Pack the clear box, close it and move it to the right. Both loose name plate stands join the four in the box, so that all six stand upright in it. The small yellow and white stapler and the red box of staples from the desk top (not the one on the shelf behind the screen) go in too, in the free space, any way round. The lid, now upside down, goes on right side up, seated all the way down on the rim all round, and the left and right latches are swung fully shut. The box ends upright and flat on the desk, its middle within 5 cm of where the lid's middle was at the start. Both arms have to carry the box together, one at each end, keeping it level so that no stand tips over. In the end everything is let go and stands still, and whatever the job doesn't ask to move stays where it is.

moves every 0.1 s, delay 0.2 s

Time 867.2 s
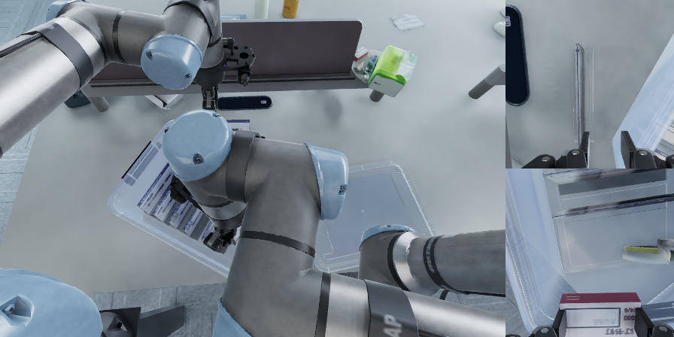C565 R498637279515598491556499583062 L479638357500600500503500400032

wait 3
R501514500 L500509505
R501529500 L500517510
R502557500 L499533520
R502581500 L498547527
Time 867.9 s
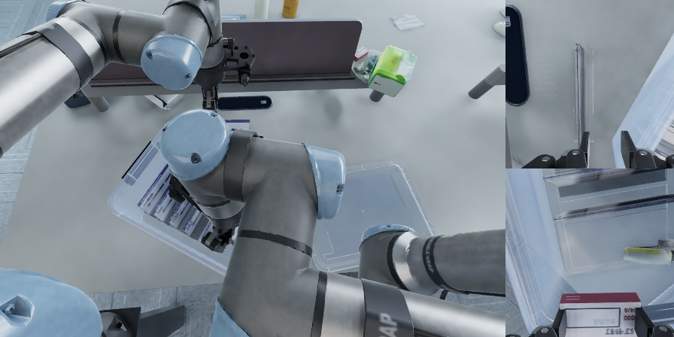C565 R497638279515598490557500582062 L479638357500600500503500400032

R503599500 L498559527
R503610500 L498566524
R504604499 L498564516
R505594499 L498559509
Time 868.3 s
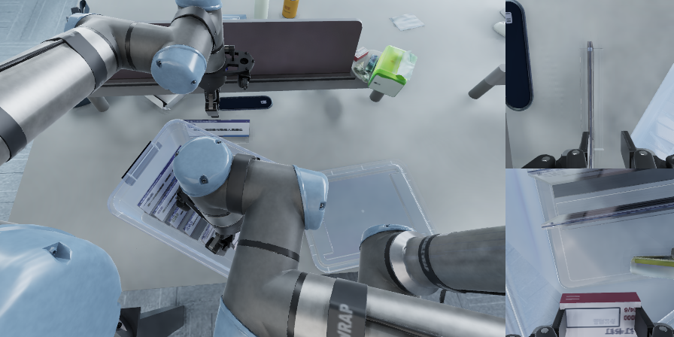C565 R497655279514598490557500582062 L479648362500600500503500400032

R506576498 L498550504
R506562498 L499542502
R506542498 L499529501
R504527499 L499519500
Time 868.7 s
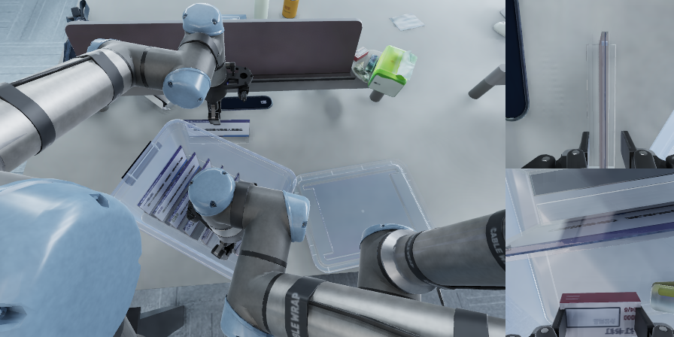C565 R498679279514598490557500582062 L478663366500600500503500400032

R503515499500500500515 L499512500499501500468
R502508499500500500515 L499507500499501500468
R502505499500500500515 L499505500500501500468
R502503499500500500515 L499503500
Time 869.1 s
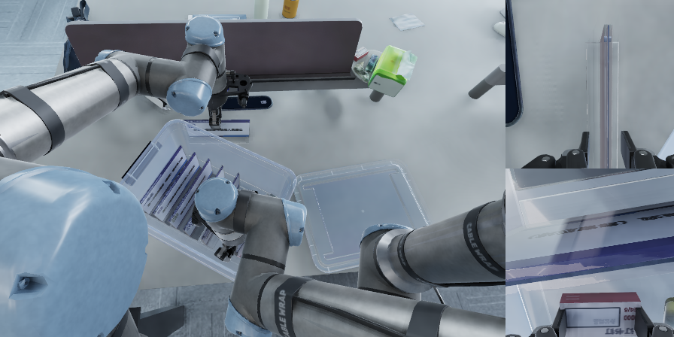C565 R498685279514599490557500582062 L478667366500600500502500400032

R500488500500500500512 L499502500500500500483
R497473502 L499502499500500500493
R496446502 L499484501499500500493
R493422503 L499470503499499500493
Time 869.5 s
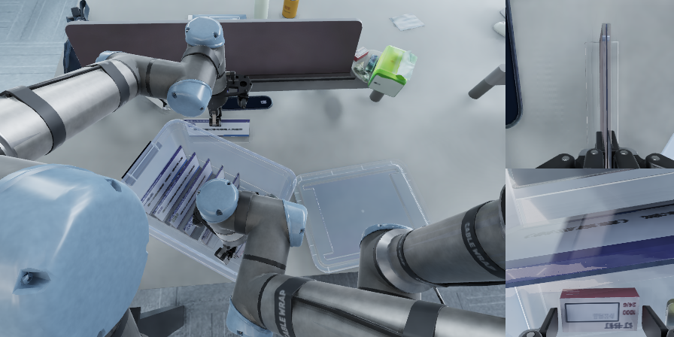C565 R499686279514599490557500582077 L478668366500600500502500400007

R494403503 L499445505
R496389503 L500423508
R501382503500498500500 L500407506
R506378503500497500500 L500398504
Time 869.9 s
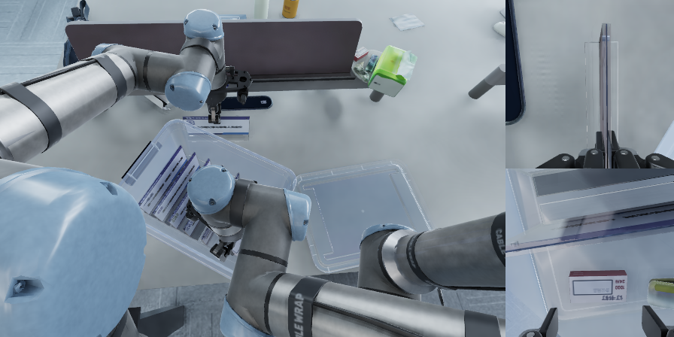C565 R497667279514598490557500582077 L478660367500600499502499400007

R533400509499484501500 L500393502
R560423515499472502500 L500390501
R585454521498460503500 L503393489501496500493
R602478525497452504500 L505396478501491500493
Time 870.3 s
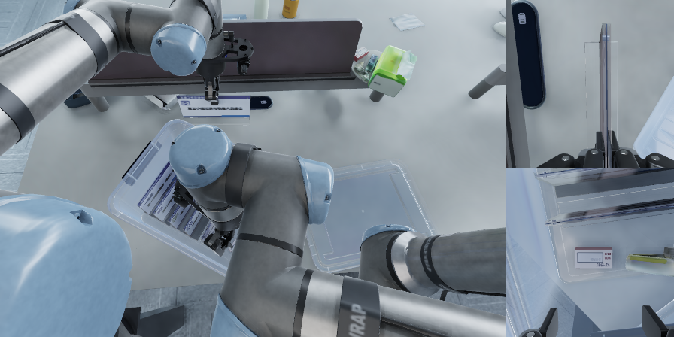C565 R499643280515598491553500585077 L478640368500600499502499400007

R611494527497448504500 L512422451501480500493
R616504527497446504500 L518447429501471500493
R618509527497445504500 L522473410501464500493
R619511527497444504500 L524492399500459500493
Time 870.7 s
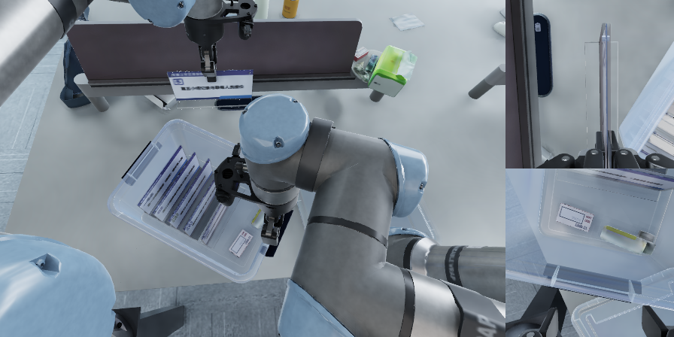C565 R521635286514599494519503598077 L479617363500600499510499400007

R620512527497444504500 L525503393500457500493
R622512527497443504500 L526508391500455500493
R624513528498441504500 L526511390500455500493
R626514528498440504500 L527512389500455500493
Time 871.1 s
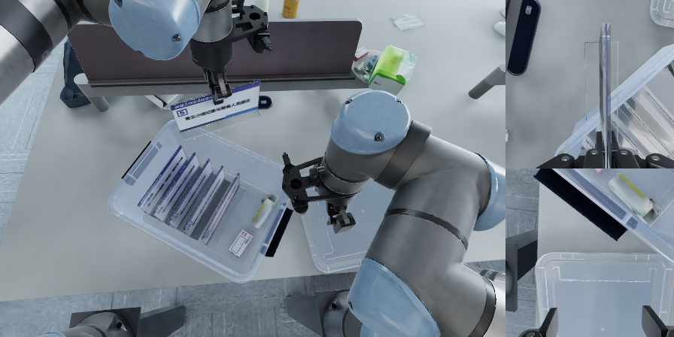C565 R551638293512599498470506595077 L486613337500600500545499411007

R605511522498451504500 L520509416500466500493
R612515523498448504493 L519509419500467500493
R618518524498445504493 L519509420501467500493
R625525526498442504481 L517508428501470500493
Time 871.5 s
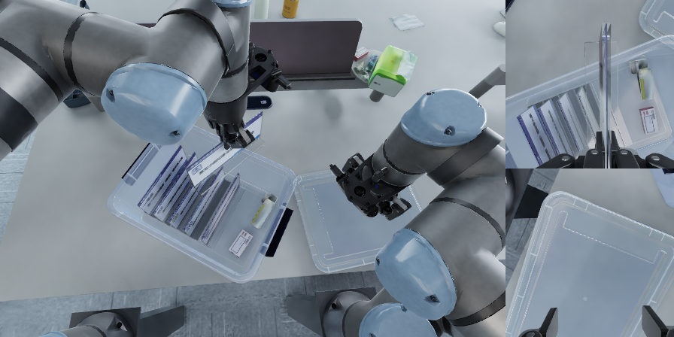C565 R570640298510600500441506581077 L491616315500600499570499429007

R631530527497439504481 L516507434501473500493
R637538529497436505470 L510505454500481500493
R643545530497433505472 L506503470500488500493
R644550530497434505465 L503501484500493500493
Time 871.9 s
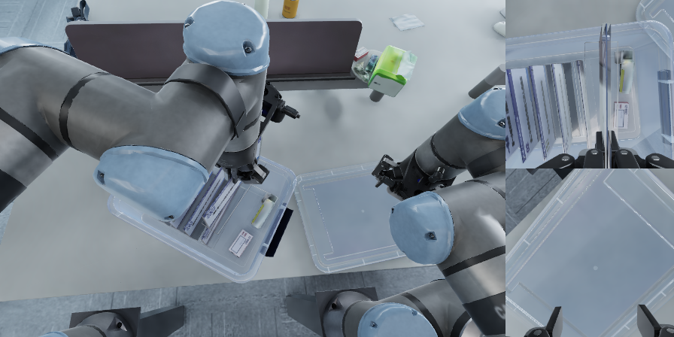C565 R593645303506600501415505552059 L495618297500600500587500450007

R644555529498434505466 L502500491500497500493
R631553525498440505472 L501499496
R618551521499447504475 L501498497
R594541515499458503488 L500498498
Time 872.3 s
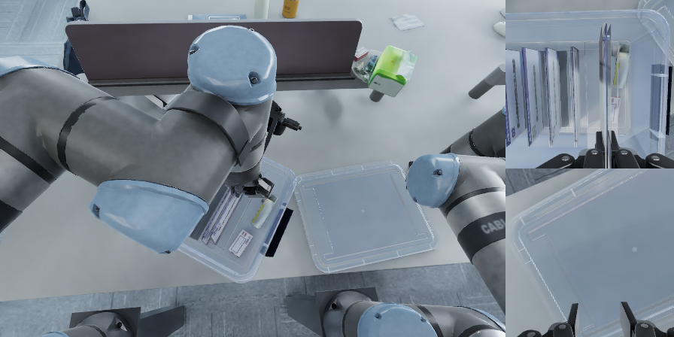C565 R613651309503600500402503522034 L496619293500600500589500455007

R569531509500470502492
R544520504500482501500
R524510502500490501500
R512504501500495500500
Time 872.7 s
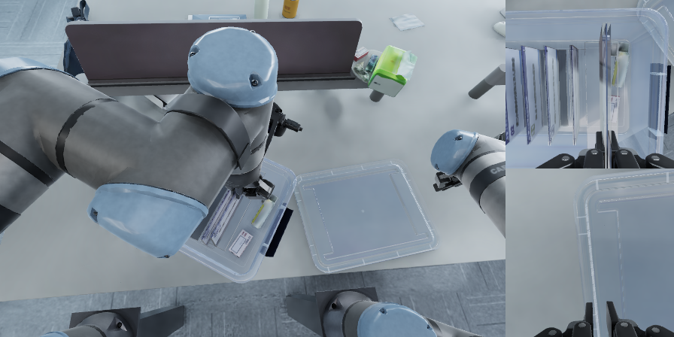C565 R635661312501600500401501487015 L496619292500600500589500455007

R506501501
R503499501
R502499501
hold
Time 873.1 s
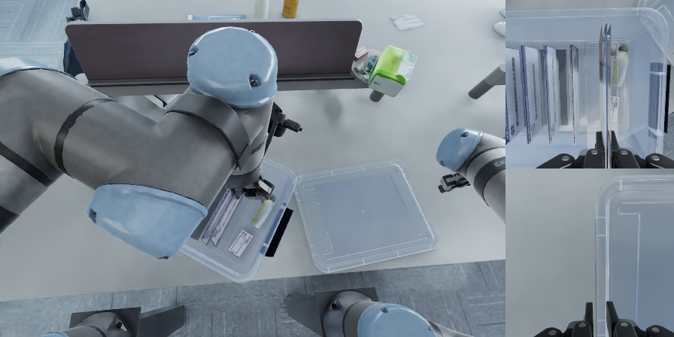C565 R639663313500600500402500481015 L496619292500600500589500455007

hold
hold
hold
hold
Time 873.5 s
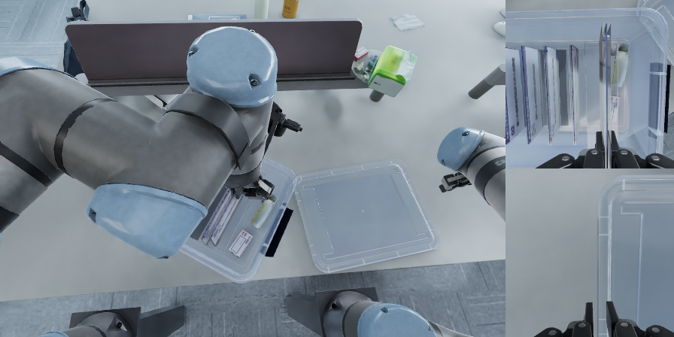C565 R640663313500600500402500480015 L496618292500600500589500455007

R499503499 L498513503
R499507499 L495526505
R499513499 L490550508
R499518499 L485569510
R499523499 L487587508
R499527499 L490599505
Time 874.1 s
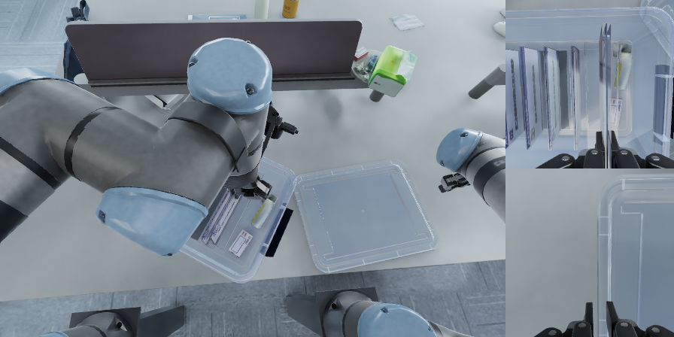C565 R639664313500600500402500480015 L494626294500600500589500455007

R500531499 L494598502
R500533498 L496592499
R500533498 L498575498
R500532498 L498560498
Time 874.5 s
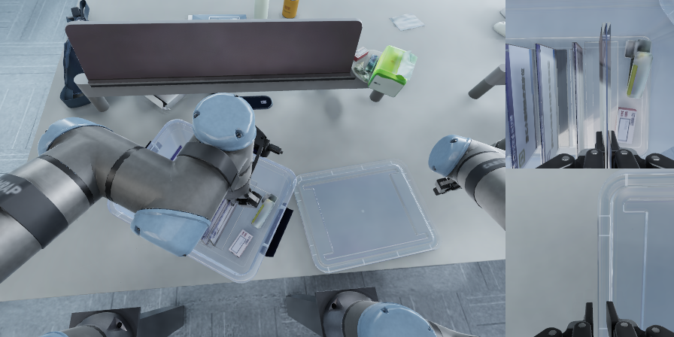C565 R639671313500600500402500480015 L492649296500600500589500455007

R500529499 L499541498
R500527499 L499527498
R500523499 L500516498
R500519499 L501510498
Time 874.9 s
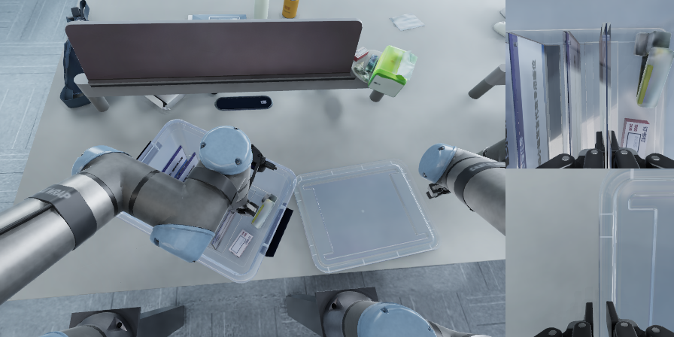C565 R639678313500600500402500480015 L492662296500600500589500455007

R500516499 L504506496
R500514499 L507504495
R500512499 L510502493
R500511499 L512501493
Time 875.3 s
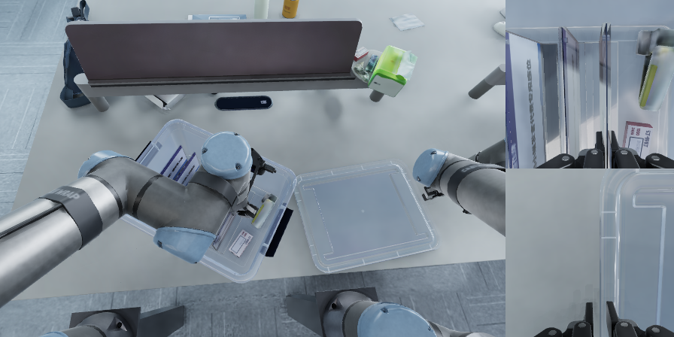C565 R639682313500600500402500480015 L492664295500600500589500455007

R500511499 L510501494
R500511499 L508502496
R500510499 L505504497
R500510499 L503507498
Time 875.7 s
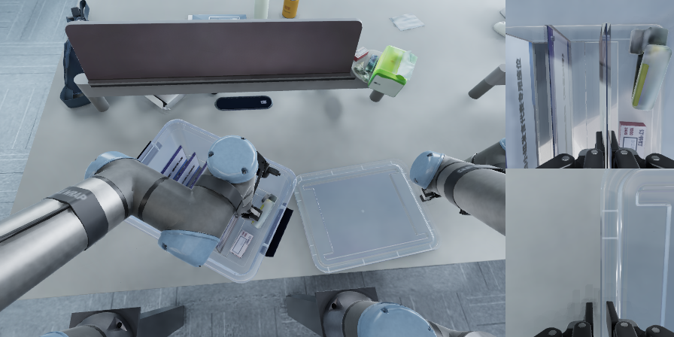C565 R639684313500600500402500480015 L495664294500600500589500455007

R500507499 L502506499
R500505499 L501505499
R500504499500500501484 L500504498500500500519
R500503499500500501484 L500503498500500500519
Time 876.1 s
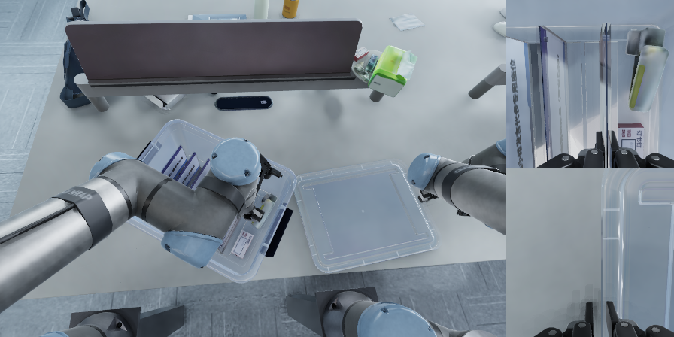C565 R639686313500600500402500480015 L496665294500600500589500455007

R500502499500500501484 L500502498500500500519
L500502499500500500519
L500487499500500501508
L500473499
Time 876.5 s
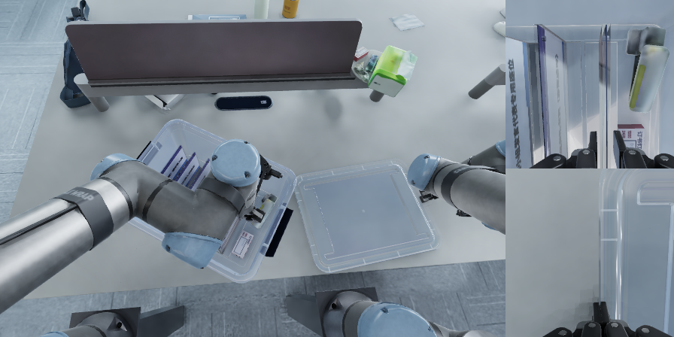C565 R639687312500600500402500481002 L496666294500600500589500455022

R499499500500501502500 L500446500
R498496500499502505497 L500423500
R496492501499503510497 L503404505500499498500
R494487501499504514497 L505392509500498497500
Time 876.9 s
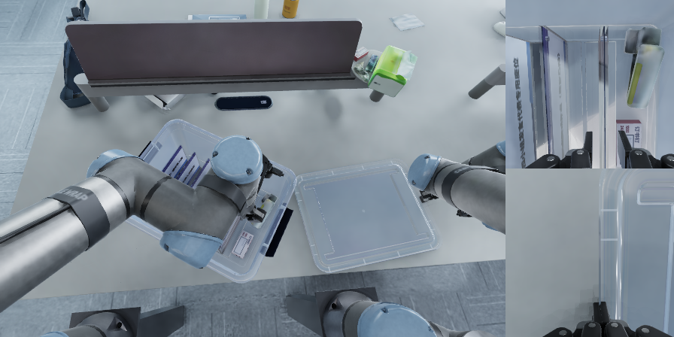C565 R639687312499600500402499481002 L496661293500600500589500455026

R491481503499505520497 L513390523498495493506
R488476504499507525497 L521391535497493489506
R482471506499508531497 L528395548496491486511
R477466508499510536497 L534399557495489483510
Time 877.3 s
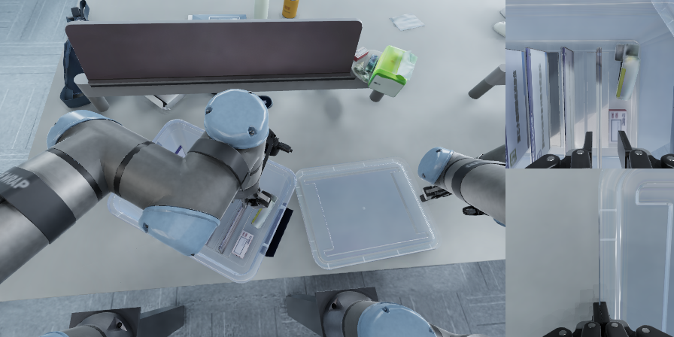C565 R638684313488599500402488484002 L498637296502600499590498456026

R467463512499511539497 L537403564495488482510
R458460515498511541497 L539405567495488481509
R446459520498511541497 L539406569494488481510
R436458524498512542497 L540407570494488480510
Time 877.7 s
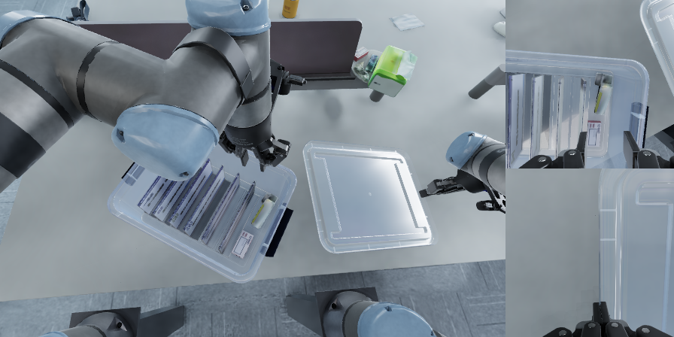C565 R631676315457590501410457492002 L507610311517598496592482466037

R432460526498511540497 L540407570494487480510
R431461526498511539497 L540407570494487480510
R437465524499510534497 L548410563495488481510
R443469522499509530497 L557414555495488482509
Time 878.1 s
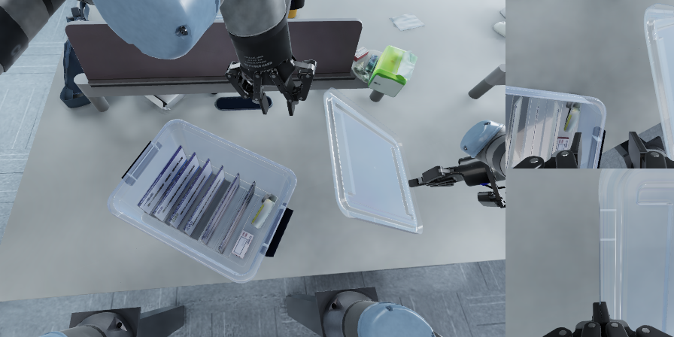C565 R618668319432573505426432499002 L516591325532595494591468475046

R454475518499507524497 L568434530496491486505
R463480514499505520497 L577453507497493490505
R475487509499503513497 L572471491498496494500
R484492506499502508497 L563484483499498497500
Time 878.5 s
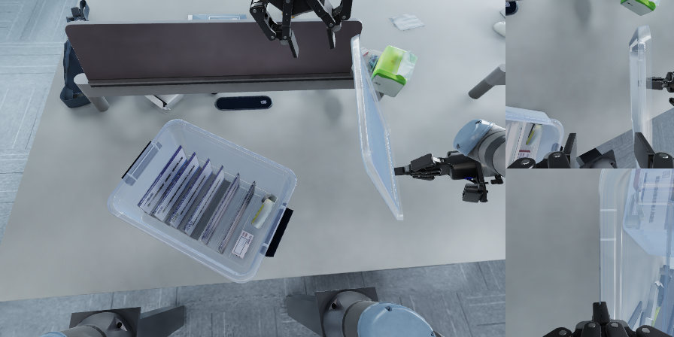C565 R603660325415552511448414505002 L531570339547588494587453486056

R491495503499501504497 L544491485
R495497501 L527495489
R497499500 L515497494
R498499500 L507498497
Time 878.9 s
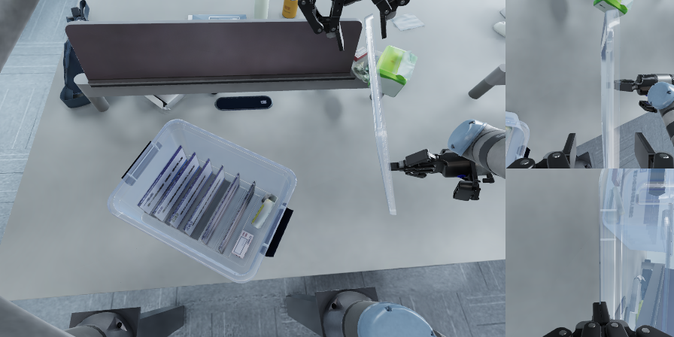C565 R600658327412546512454411506002 L545566335549587493586451488056

L503498499
hold
hold
hold
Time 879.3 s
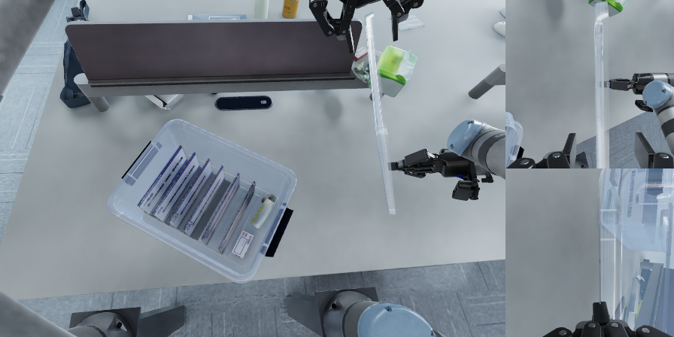C565 R599658327412546512455411507002 L547566334549587494586450488056

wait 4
L504510500
L509519500499499499500
L514529500499499499490
L519535498499499499490
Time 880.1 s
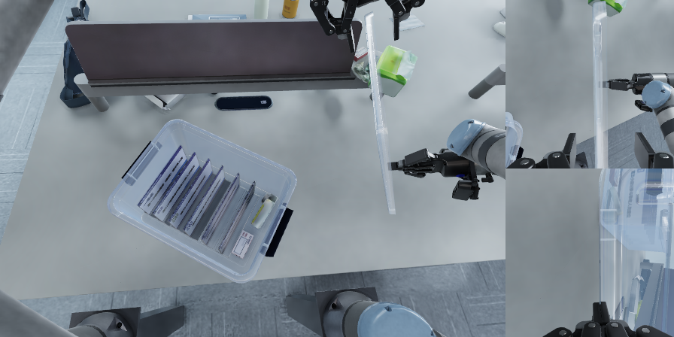C565 R599658327412546512455411507002 L547566334549587494586450488056

L519533497499500499482
L518531497499500500482
L514522497500500500491
L509515498500500500492
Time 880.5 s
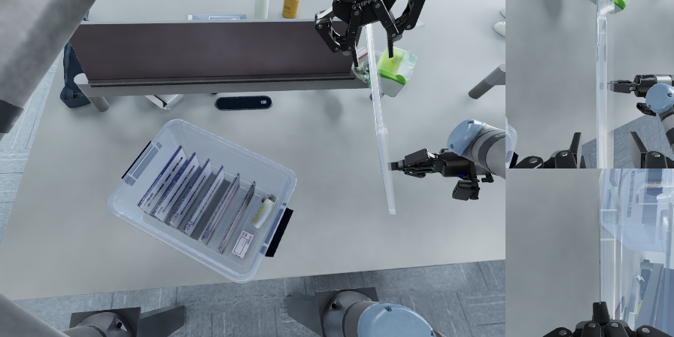C565 R599658327412546512455411507002 L552574334550587493586450489046

L506510499500500500461
L503506499500500500462
L502503500500500500462
L501502500
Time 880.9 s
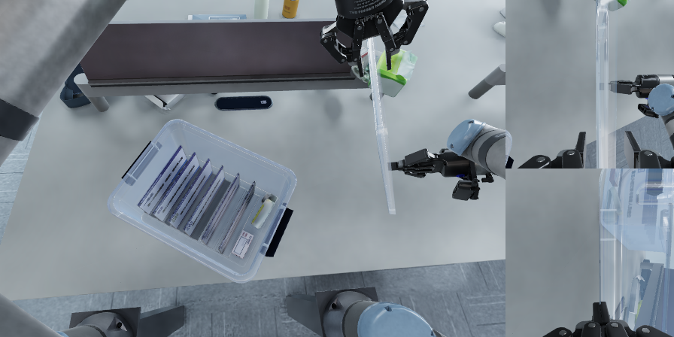C565 R599658327412546512455411507002 L554578334550587493586450489038

L501501500500500500477
L501501500500500500484
R500500500500500501514 L501501500500500500484
R500500500500500501511 L500501500500500500484
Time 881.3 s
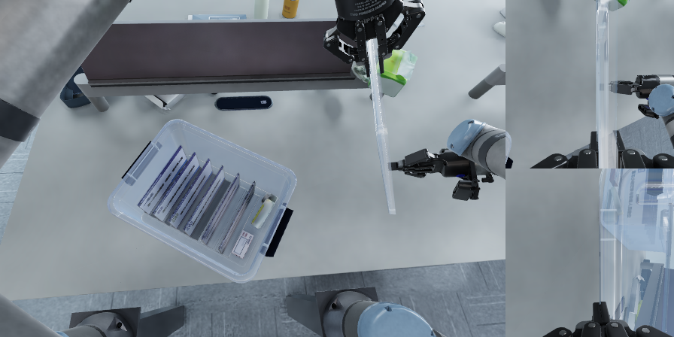C565 R599658327412546512454411507002 L554578334550587493586450489016

R510494499500500501511 L500500499496493502490
R521489498500500500511 L500500500492485503490
R540480495 L499497500486472505490
R556473492 L500495500482461507490
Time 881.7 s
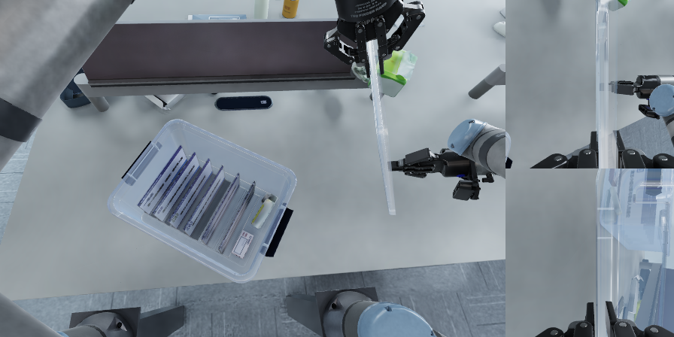C565 R600657327412545512455411506014 L554579334549587493587450493016

R571465490 L500495500476449510490
R581459488 L500494500472441511490
R582458488 L499494500470435512490
R579459488 L498494501468431511490
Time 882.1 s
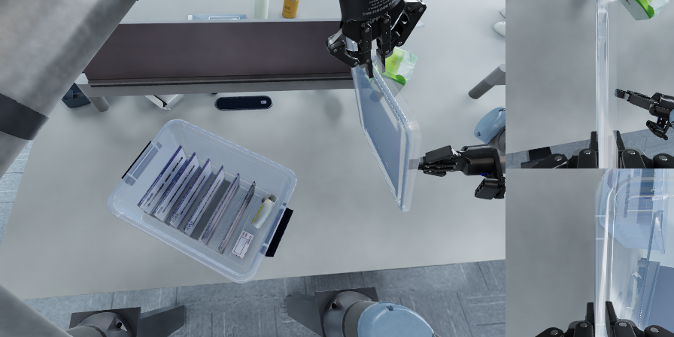C565 R614650325412546512455411506013 L554578334545589495586458530016

R566466489 L496494500468429510490
R555472491 L495494500468427508490
R537481493 L494494500469426507490
R523489495 L494494500469426506490
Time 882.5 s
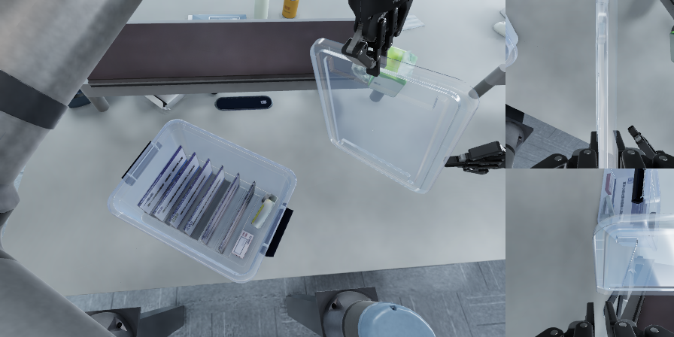C565 R630642323412546512455411506013 L554577334540592495561477576016

R513495497 L491494500468427504490
R506498498 L488494500466428502490
R503500499 L480494499462432496490
L472493497458435489490
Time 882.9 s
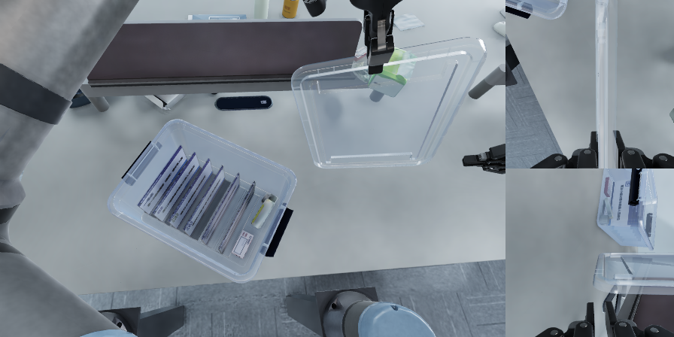C565 R637638322412546512455411506013 L552577334538592494498507600017

R488500492500497500504 L464494495455438483490
R474499485500494500500 L458494495453439479490
R451497474500488500512 L442502494452449475490
R431494464500483500512 L428510492452457471490
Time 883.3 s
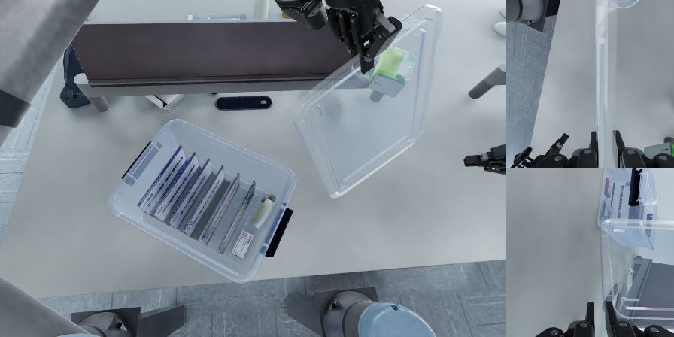C565 R637638321412546511455411506013 L547576333548587488455537581017

R414493455500479500517 L412520491457472468490
R403492449500476500517 L402529489462484466490
R396492445500475500518 L396535489469493466490
R393492442501474500518 L393539489474497466490
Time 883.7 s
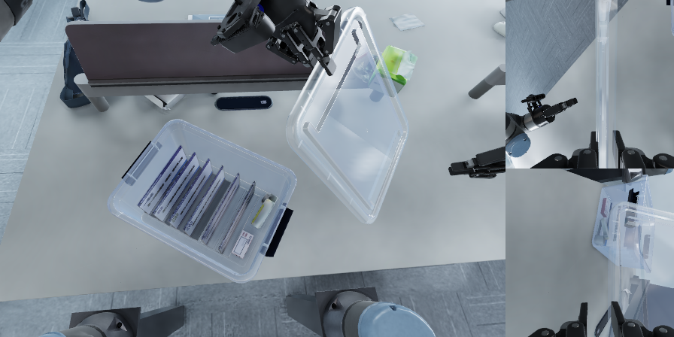C565 R620637313411546498454411499025 L528580331574563477446576535016

R391492441501473499519 L392543490479499469490
R391492441501473499518 L392546490482500471490
R391492440501473499519 L393550490485501474490
R391493440500473499517 L394553489488502477490
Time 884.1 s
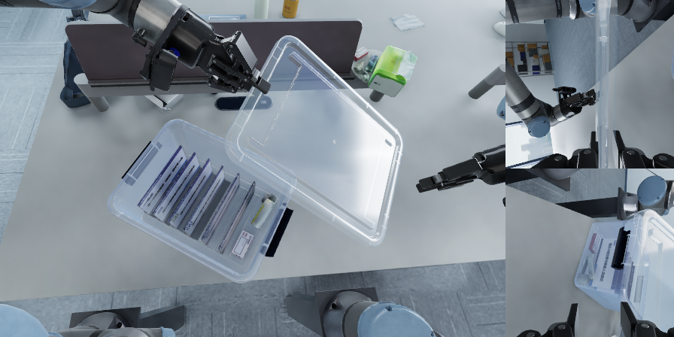C565 R594634300414546479455411489043 L502592329587536467467593516016

R392493440500473500518 L395555489490503480490
R392493440500473500517 L396558488492503482490
R397493443500475500517 L397560488493503484490
R403494445500476500516 L398561488494503485490
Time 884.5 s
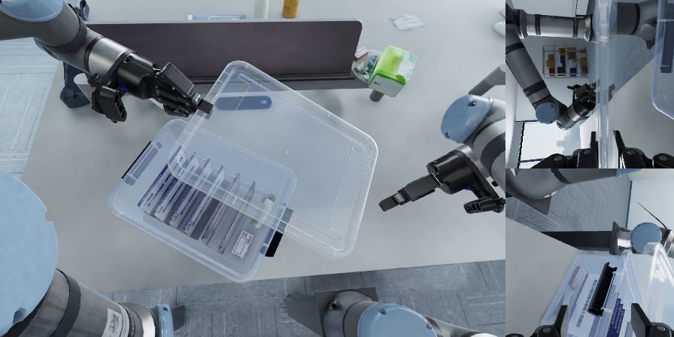C565 R567632287421546460458411479060 L476605327591517462485599506016

R419495454500480500511 L406557489495503486490
R433496461500483500510 L413553490495503488490
R455497473500488500500 L429543492496502490490
R472498482500493500500 L443534494497501492490
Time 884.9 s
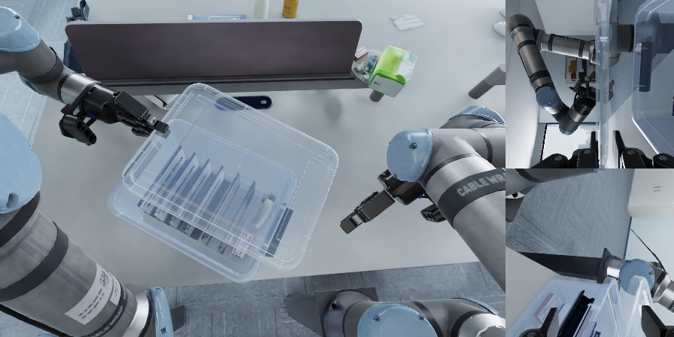C565 R547631276429547447462412472076 L455618325591505459495600502016

R485499490500496500500 L461523496498501495490
R492500494 L476513498499500497490
R496500497 L486507499
R498501498 L493503500
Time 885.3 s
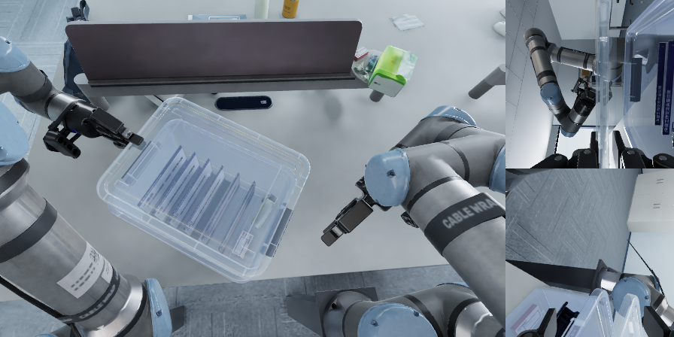C565 R538630271433547442465412470079 L441627324591497458502600499016

L496501500
L497500501
L498499501
hold
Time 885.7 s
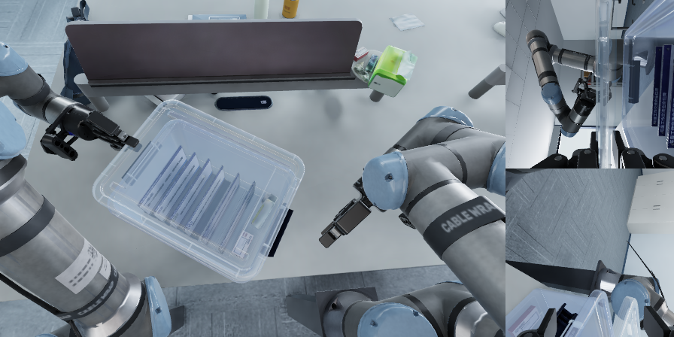C565 R538630271434547441465412469079 L439629323591496458503600498016

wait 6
L502508495502500502490
L504517490503501503490
L504523490503501504490
L503526491503501504490
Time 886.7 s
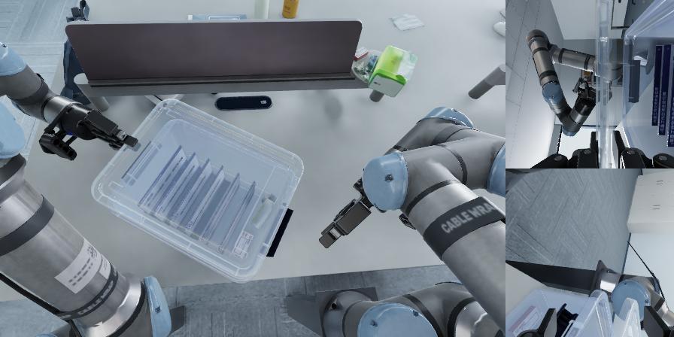C565 R538630271434547441465412469079 L438629323591497458503600499016

L502527494503500504490
L501527496502500504490
L501520498502500503490
L500514499
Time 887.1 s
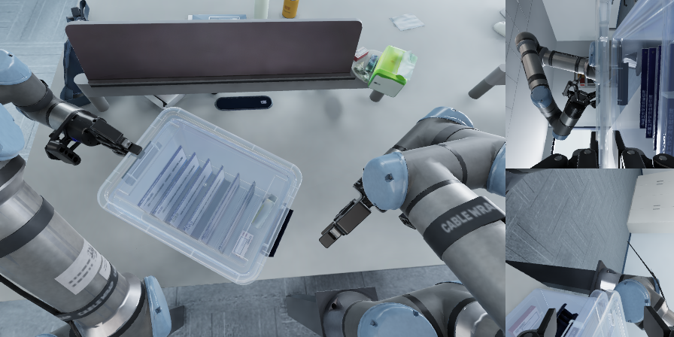C565 R538630271434547441465412469079 L439636321590501457499600502016

L499509500
L497506501
L496504502500499500490
L495504502
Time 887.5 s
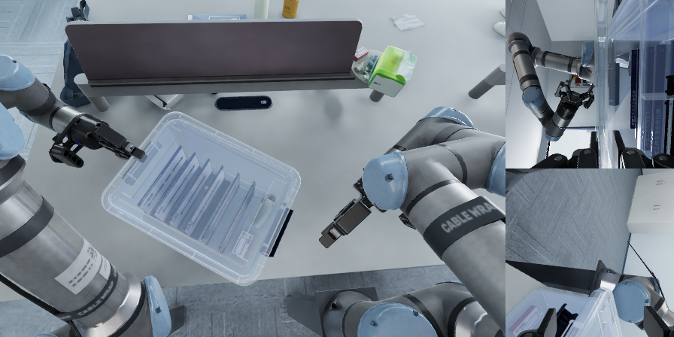C565 R538630271434547441465412469079 L439639321590503457498600503016

L495502502
L496501502
L498499501500499500514
L498497501500499500507
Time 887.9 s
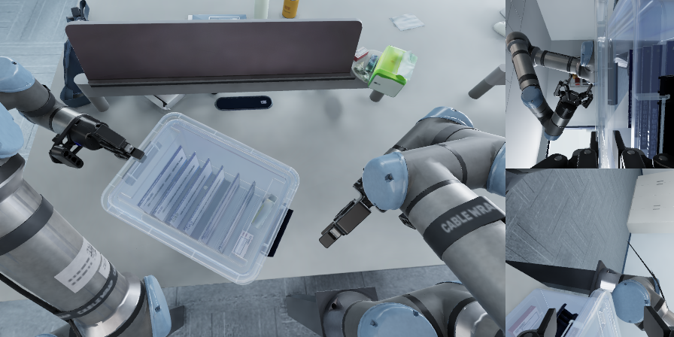C565 R538630271434547441465412469079 L438639321591503458498600502016

L499497501500500500507
L499497501500500500507
R496505502496501504500 L493498504
R493511503492501509500 L486500507
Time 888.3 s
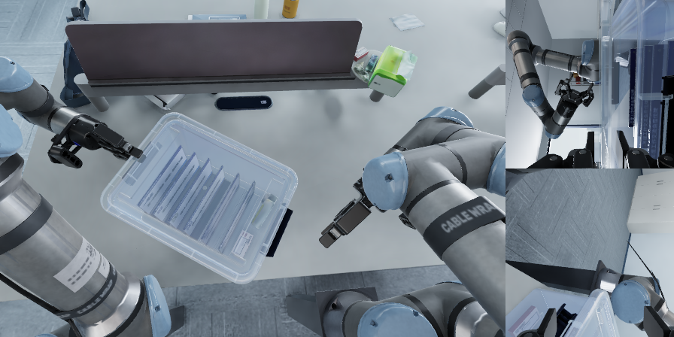C565 R538630271434547441465412469079 L438639322591502459498600502023

R487521506485503517500 L480500510
R482531508480504524500 L476500512
R478542510478508527500 L470503516499497499500
R476550512478511528500 L466505520499495498500
